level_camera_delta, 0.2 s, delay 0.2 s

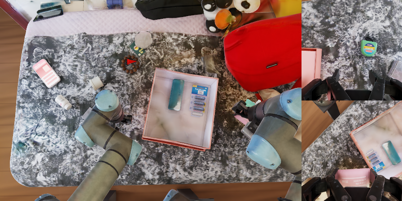R 345 782 95, 1 100 0, -74 0 67, 73. L -152 1000 118, -2 99 -11, -99 0 16, 72. Camera 1097, 0 98 21, 100 0 0

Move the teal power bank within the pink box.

R500500500500500500459 L431553440500500500499
